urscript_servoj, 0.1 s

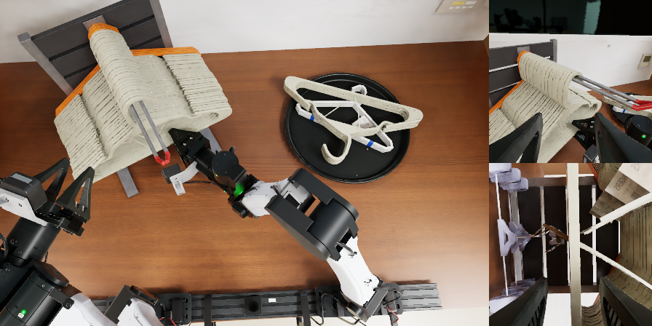R joints 47 127 61 66 -1 -88, 394 173 152, 67 74 0, 3 -2 100, 45. L joints 56 41 54 -30 78 12, 223 280 395, 92 -39 -6, -39 -92 7, 46. Camera 24 13 900, 36 -1 -93, -5 -100 -1
servoj([0.8240, 2.2132, 1.0621, 1.1501, -0.0192, -1.5364]) # right
rq_move(133) # right
servoj([0.9798, 0.7240, 0.9492, -0.5170, 1.3659, 0.2136]) # left
rq_move(131) # left

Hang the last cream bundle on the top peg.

servoj([0.8229, 2.2062, 1.0516, 1.1580, -0.0288, -1.5440]) # right
rq_move(131) # right
